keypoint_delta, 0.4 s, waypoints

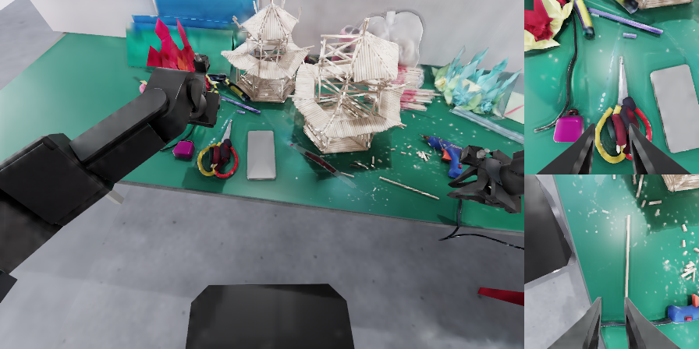R 412 448 221, -31 92 24, 40 -11 91, 22. L -135 424 403, 8 90 43, 98 0 -20, 33. Base. Camera 550, 0 87 50, 100 0 0

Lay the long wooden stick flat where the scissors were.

R501498499499501496503500504 L501501499505501499496501501
